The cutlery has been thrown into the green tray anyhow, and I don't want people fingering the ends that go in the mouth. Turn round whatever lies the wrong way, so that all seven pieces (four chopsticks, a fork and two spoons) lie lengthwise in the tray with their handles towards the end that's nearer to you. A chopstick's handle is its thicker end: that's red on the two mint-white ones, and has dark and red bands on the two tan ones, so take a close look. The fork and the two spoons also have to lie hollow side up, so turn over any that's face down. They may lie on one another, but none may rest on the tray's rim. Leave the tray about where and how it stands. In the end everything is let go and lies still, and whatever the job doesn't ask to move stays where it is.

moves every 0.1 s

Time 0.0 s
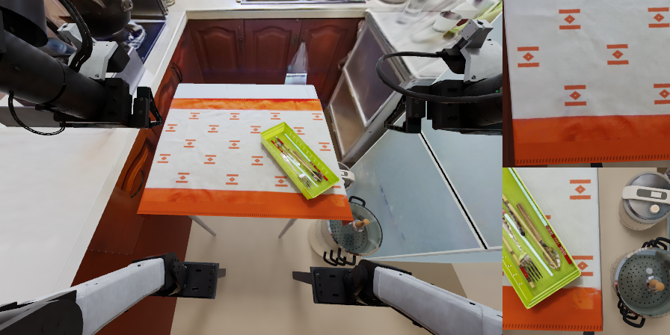C561 R576560306499588547600503497098 L442560313503589546600500495098

R496505504498505504462
R492509509496509508462
R482522521489522518479
R473533531483534526500
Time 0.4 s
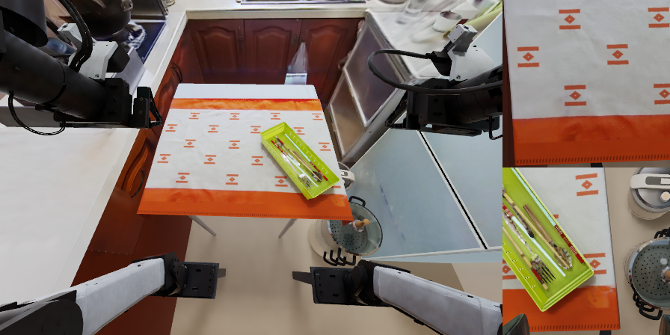C561 R573564310496591541598511486061 L442560313503589546600500495098

R466540539478546530500
R463540541475555530500
R463536540475559526500
R463534537473560523500
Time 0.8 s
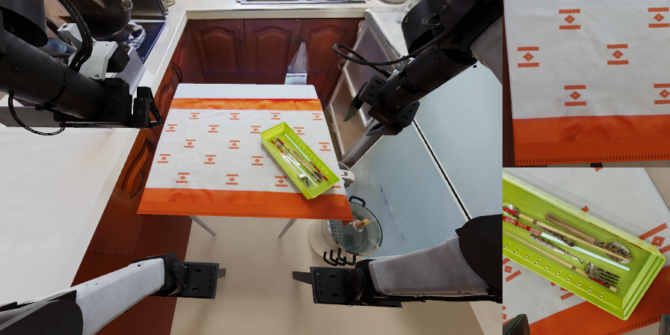C561 R562579324487597520575523438061 L442560313503589546600500495098

R471525525477550517500
R478517515482539512500
R487506502488525507500
R492498497493515505500
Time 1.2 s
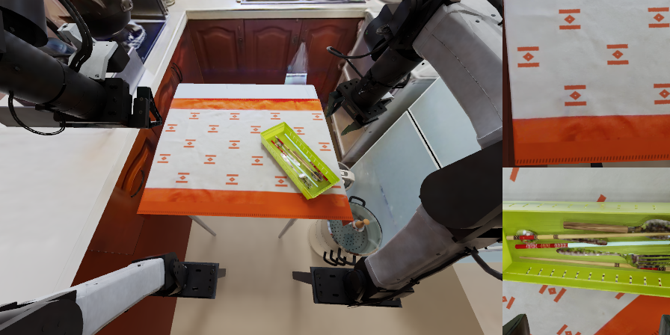C561 R556586331482598511548518414061 L442560313503589546600500495098

R495497495496508503500
R496498496497504502500
R497499496497502501500
R497499496497501501500
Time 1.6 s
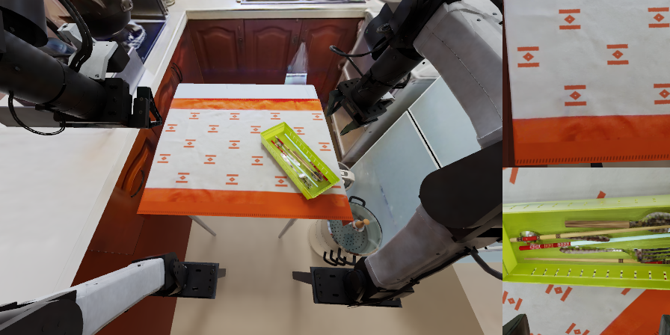C561 R556586331482598511542518411061 L442560313503589546600500495098

R497499496497501501500
R497499497
R497499497
R497499497
R497500497
R497500497
R497500497
R497500497
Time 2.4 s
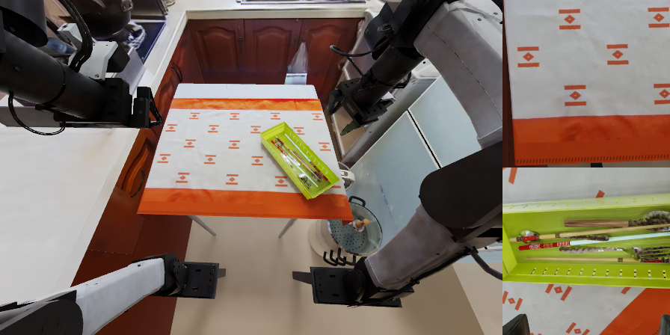C561 R556585331482598510541517411061 L442560313503589546600500495098

R497500497
R497500498
R497500498
R498500499
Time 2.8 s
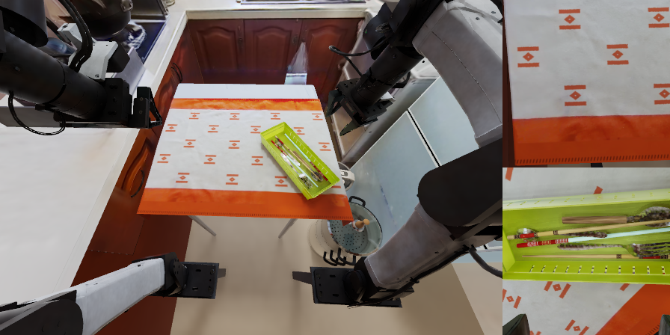C561 R555585330481598509541516410061 L442560313503589546600500495098

hold
hold
hold
hold
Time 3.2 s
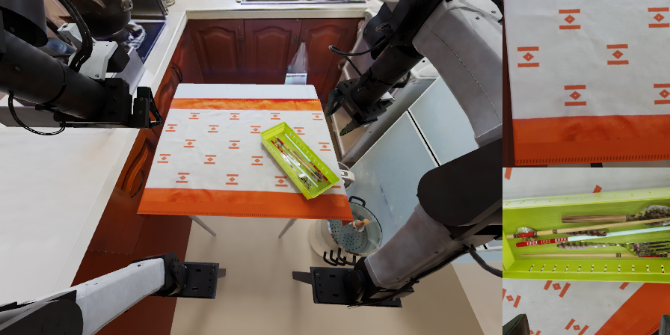C561 R555585330481598509541516410061 L442560313503589546600500495098

R497504501501493499460
R494508503502487498460
R487518507503470495474
R482529511504455491494
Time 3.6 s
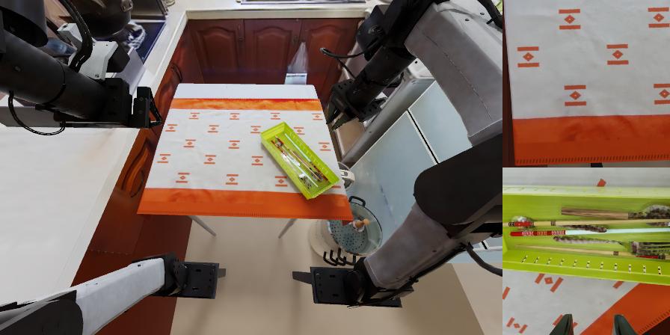C561 R552587330481598506555516418018 L442560313503589546600500495098

R478538516505441489500
R478542519507434487500
R480542520507429487500
R481540520508427488500
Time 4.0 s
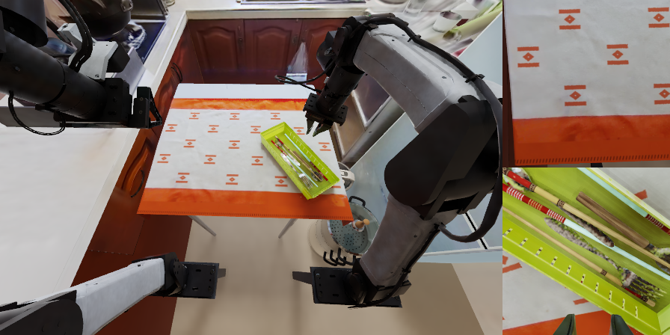C561 R542600334487599498594511467017 L442560313503589546600500495098

R482540521507426489500
R482537523506425490500
R485537522506434491500
R488537520505444493500
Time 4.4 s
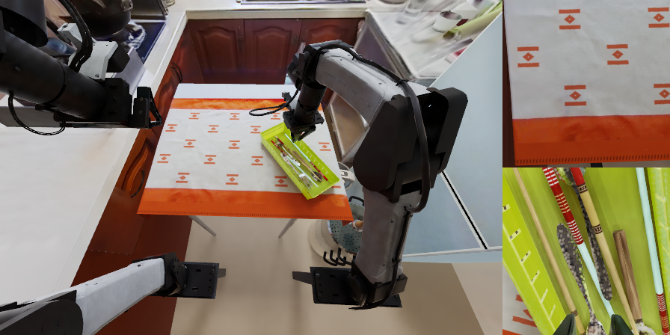C561 R534613340496600496594505534017 L442560313503589546600500495098

R495538514504462495500
R501540509503476496500
R504535505502487497500
R504527505502492498500
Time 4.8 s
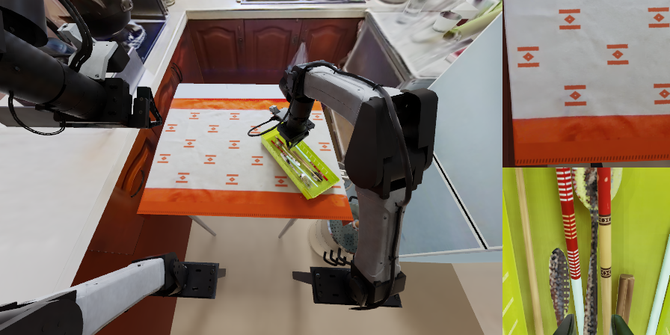C561 R533624340500600495583503555017 L442560313503589546600500495098

R502516506503495499500
R502510505503497499500
R502507503502498499500
R503505501
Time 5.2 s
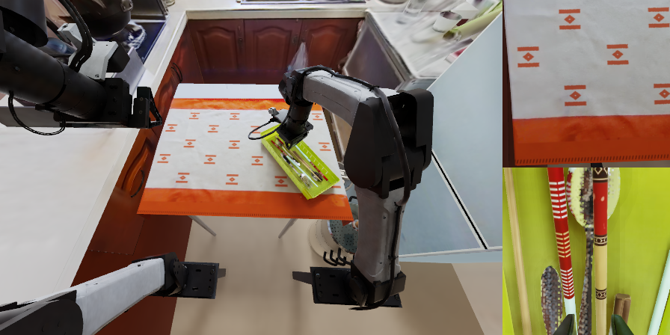C561 R533626342499600498582502557017 L442560313503589546600500495098

R503505500
R503505499
R504505499
R504505498
R504505498
R504505498
R504504498
R504504498
R504504498
R503504499
R503504499
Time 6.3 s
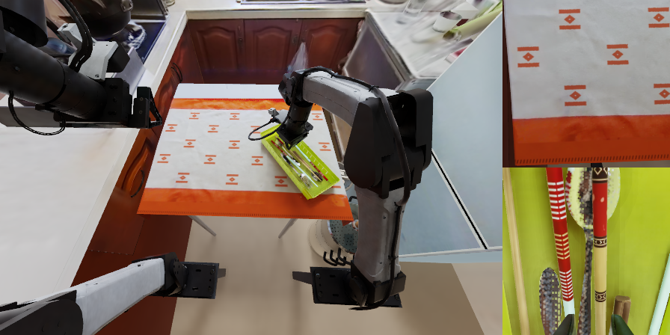C561 R533626342500600498582501557017 L442560313503589546600500495098

R503503499
R503502499
R503503499
R503502499
R503502499
R502502499
R502502499
R503502500
R503502499
R502502499
R503505500500498499505
R503507502500498499505
R503507501
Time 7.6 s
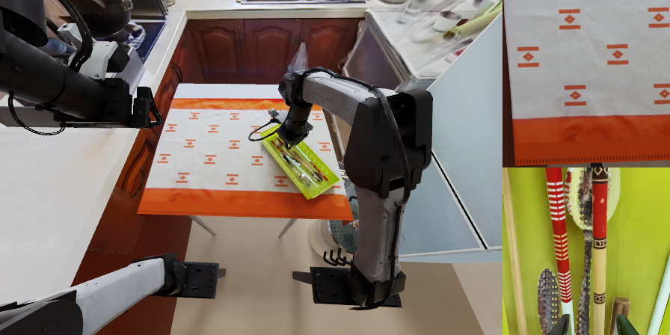C561 R533627342500600498582501558021 L442560313503589546600500495098

R503510502
R503512502
R504512501
R504513501
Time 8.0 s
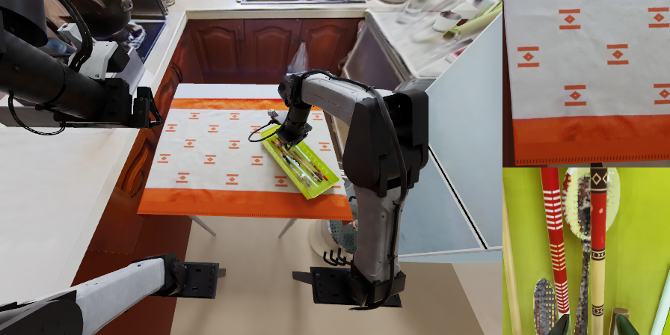C561 R533628343500600498581501558021 L442560313503589546600500495098

R504513500
R504514500
R504515500
R504513500
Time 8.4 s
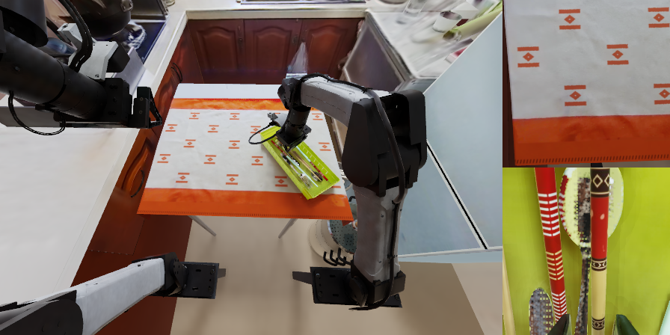C561 R533631343500600498581501558021 L442560313503589546600500495098

R504510500
R504507500
R504506500
R504505500
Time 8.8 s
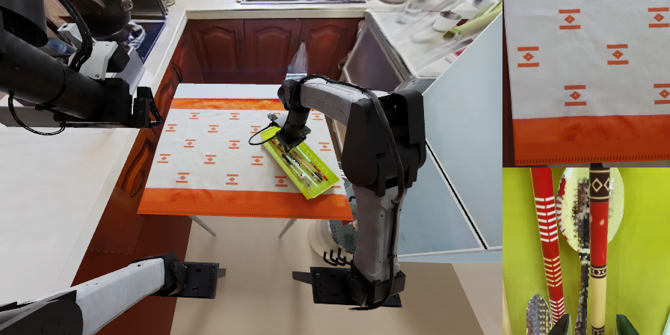C561 R533632343500600498581501559021 L442560313503589546600500495098

R504505500
R504506499
R504506500
R504506499
R504505499
R504505499
R504505499
R504506499
R504505499
R504505499
R503505499
R503505499
R503505499
R503505499
R503505499
R502504499
R501502499
hold
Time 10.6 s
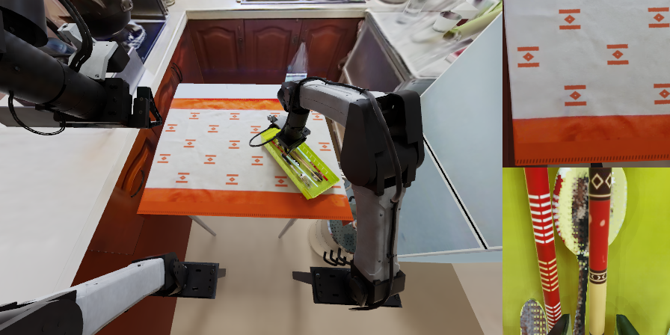C561 R534633342501600498581501559021 L442560313503589546600500495098

hold
hold
hold
R500499500500500500480
R500499500500500500480
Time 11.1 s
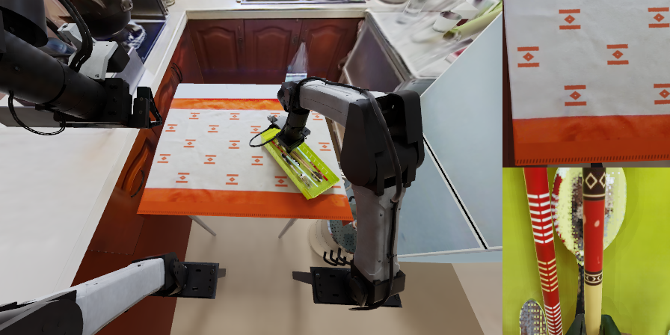C561 R534633342501600498581501559006 L442560313503589546600500495098

R500499500500500500493
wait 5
R500489501
R500479501
R499457501
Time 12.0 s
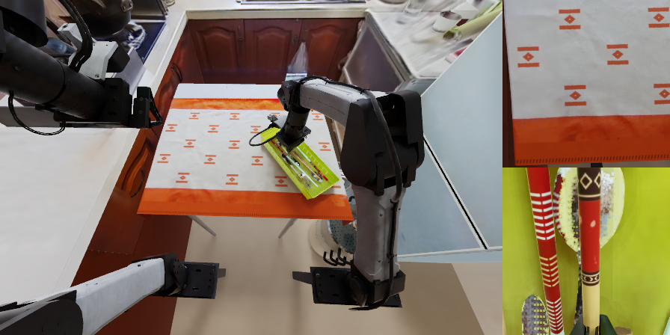C561 R534631343501600498581501559005 L442560313503589546600500495098

R498438500501502500497
R489438492500514500497
R481446481498526500497
R466466467496545500496
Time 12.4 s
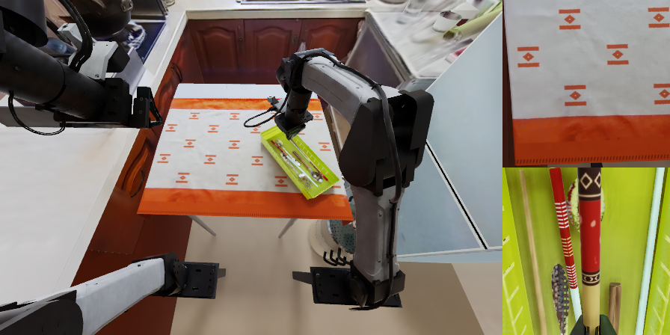C561 R530617344501600500588500548005 L442560313503589546600500495098

R452476461497560500496
R445481461499571500497
R445482463501578500497
R448482466502582501496
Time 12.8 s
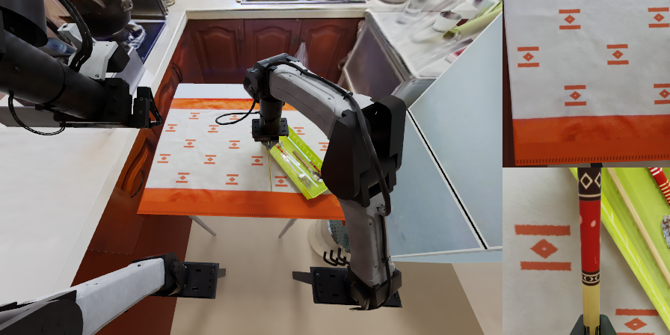C561 R511616333502600496600497491005 L442560313503589546600500495098

R450483468502584501496
R457492472502576501496
R462502476502567501497
R475519486502548501497
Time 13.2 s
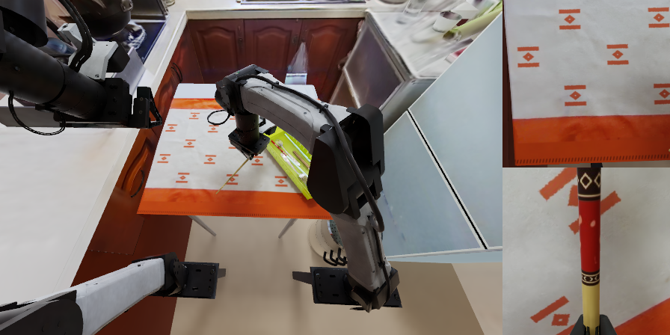C561 R497617324503600497574496433005 L442560313503589546600500495098

R488535494502531501497
R495536500502518502497
R496529506503511503497
R494518508504507504497
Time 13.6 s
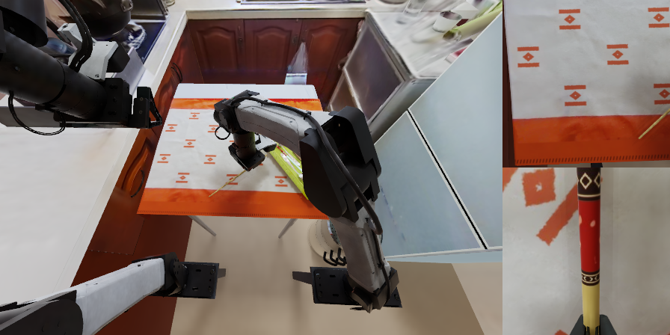C561 R496629322503600496562495421005 L442560313503589546600500495098

R495515507504505503497
R497515504502504502497
R498514503501503501497
R498511503
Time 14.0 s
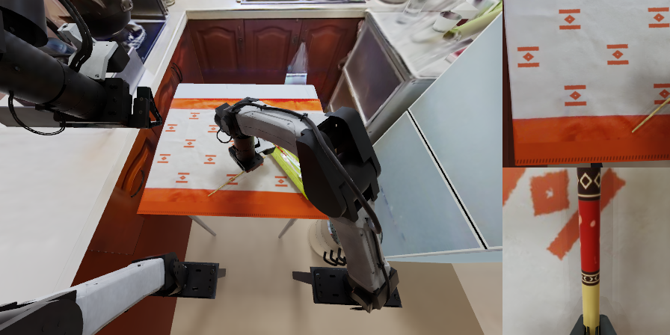C561 R495632323501600499560498420005 L442560313503589546600500495098

R500510501
R501507499
R502505499
R502503499
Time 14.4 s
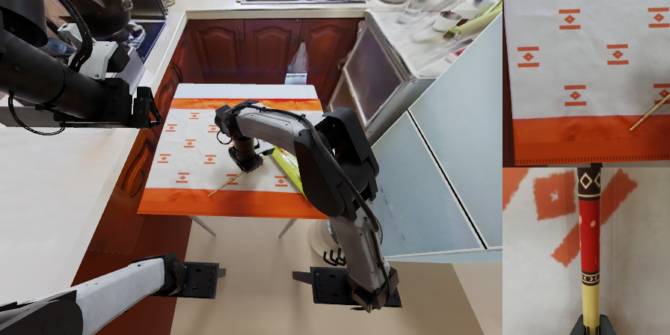C561 R494634323501600499560499420005 L442560313503589546600500495098

R502503499
R502503498
R502503498
R502503498
R502503498
R502503498
R502503498
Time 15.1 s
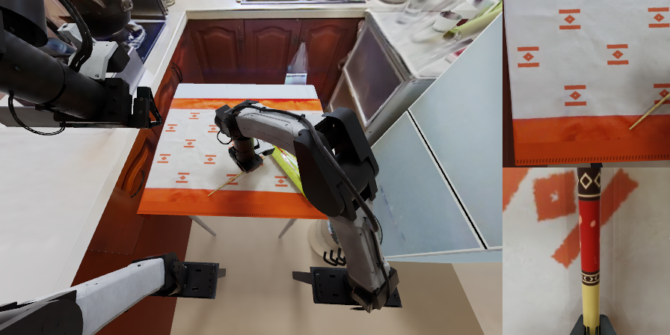C561 R494634323501600499559499420005 L442560313503589546600500495098

R502502498
R502501499
hold
hold
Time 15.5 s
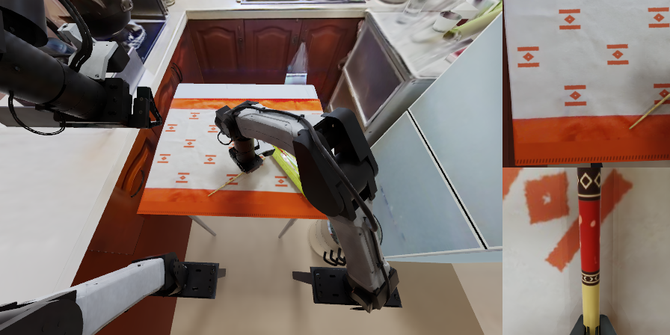C561 R495635323501600499559498419005 L442560313503589546600500495098

R501500500500500500519
R501500499500500500519
R501500500500500500515
hold
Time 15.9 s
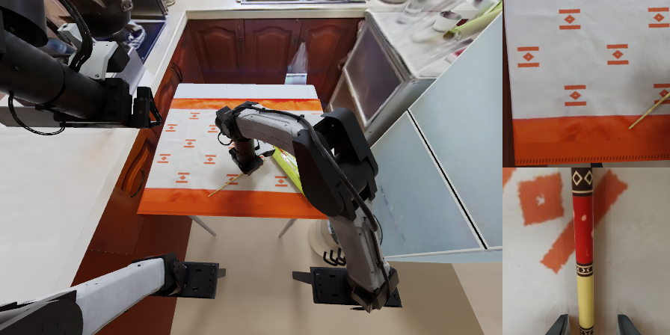C561 R495635323502600498559498419022 L442560313503589546600500495098

hold
hold
R500498501
R500497501
R500483501
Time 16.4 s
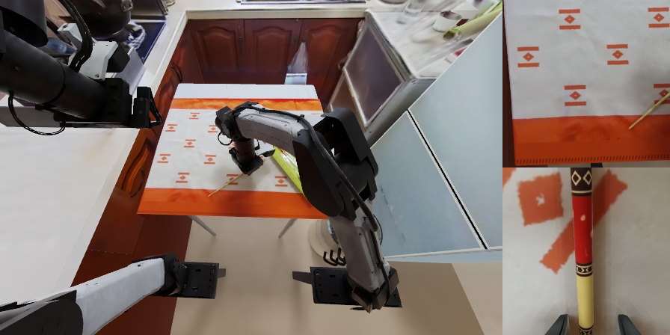C561 R495635323502600498559497419022 L442560313503589546600500495098

R500469501
R505449501500496501500
R510433502501491501500
R534440502501474501500
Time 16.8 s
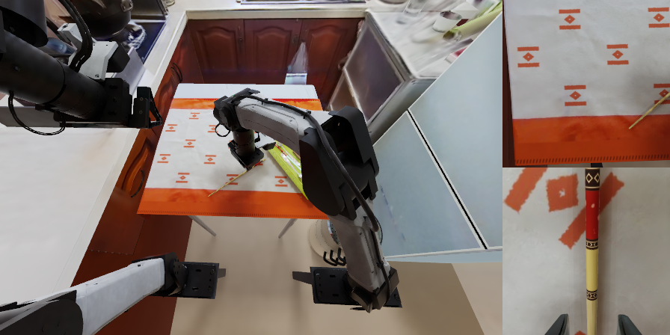C561 R496626324502600497562497422022 L442560313503589546600500495098

R554449501501458501500
R573463501501442501500
R579475504501431501500
R578483505502423502500
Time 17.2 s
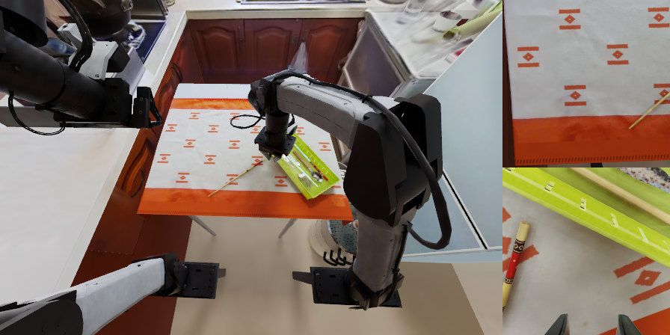C561 R520618324503600494590494457022 L442560313503589546600500495098

R574485509503418504500
R568488511505419505500
R567490512506420505500
R550503510506435504500
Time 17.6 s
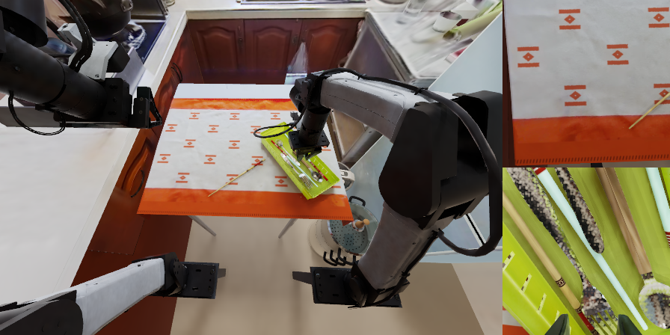C561 R542619325502600492598499518022 L442560313503589546600500495098

R533515510507449503500
R513516509507466503500
R500511511508478502500
R496501514508487502500
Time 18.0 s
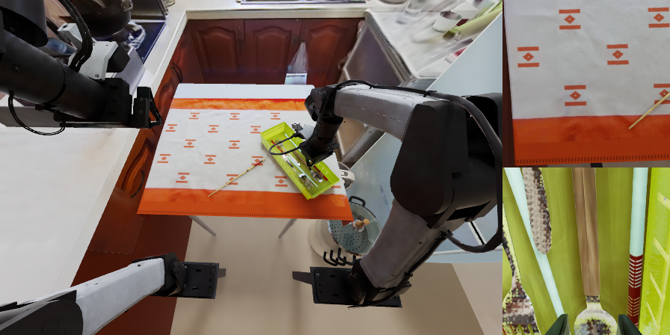C561 R549627324502600492588502548022 L442560313503589546600500495098

R496496512507492502500
R496494509506495501500
R497494507505496501500
R497494505504497501500
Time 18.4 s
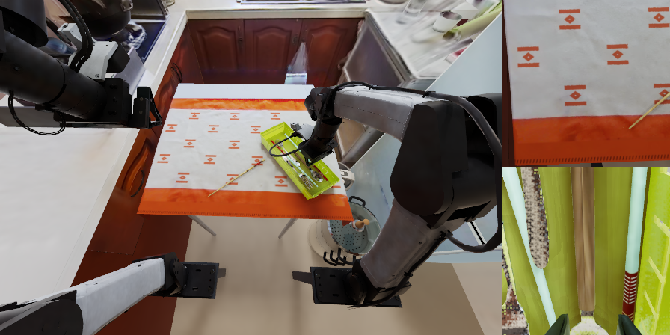C561 R549627326501600495586501550022 L442560313503589546600500495098

R497493504503497501500
R497493504503497501500
R497493504503497501500
R498493504503497501500
R498493504503497501500
R498493504503497501500
R497493504503497501500
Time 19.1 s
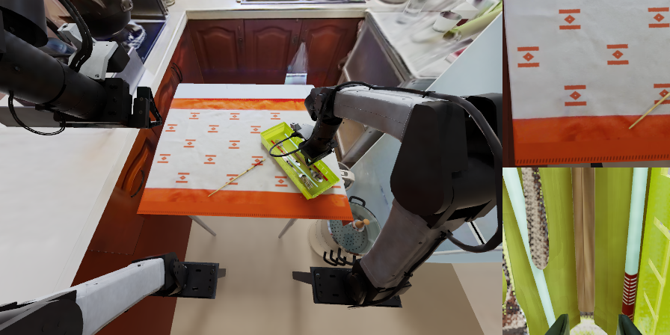C561 R549627326501600495586501551022 L442560313503589546600500495098

R497493504503498501500
R498493504503498501500
R498493504503499500500
R498493504503499500500
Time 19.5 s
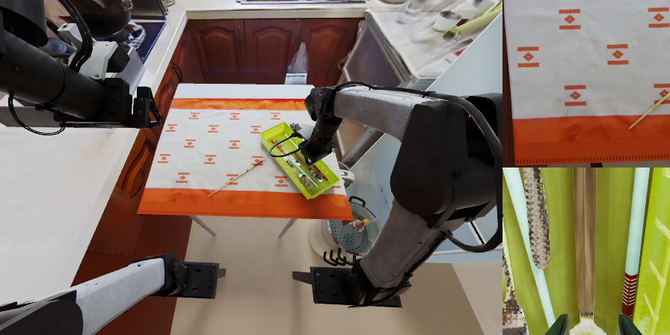C561 R549627326501600496585501552022 L442560313503589546600500495098

R498493504503499500500
R498493504503499501500
R498493504503499501500
R498493504503499501500
R498493504503499500500
R498493504503499500500
R498493504503500500500
R498493503503500501500
R498493503503500501500
R497496503
R496499503
R496501503
R495504502
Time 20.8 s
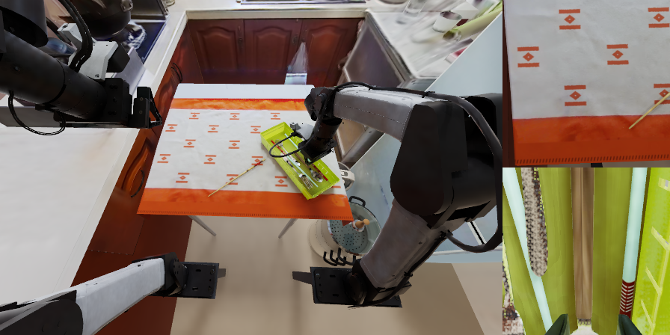C561 R549628327501600497585501552022 L442560313503589546600500495098

R495506501
R495507501
R495508500
R496510500
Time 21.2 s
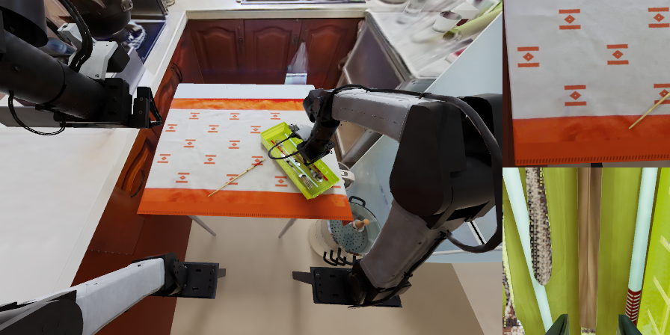C561 R548629327501600498585500553022 L442560313503589546600500495098

R497511500
R498512500
R498513500
R498514499
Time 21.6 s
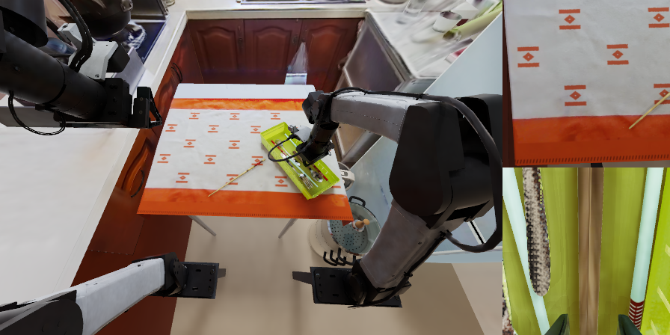C561 R548631327501600499585500553022 L442560313503589546600500495098

R498515499
R498515499
R498514499
R498515499
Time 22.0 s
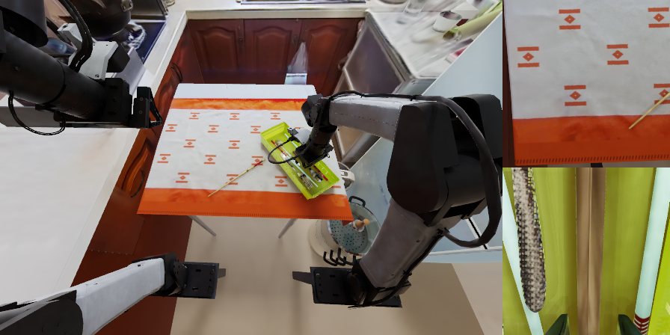C561 R548633327501600499585500553022 L442560313503589546600500495098

R498515499
R498515499
R498515498
R500500500500500500500
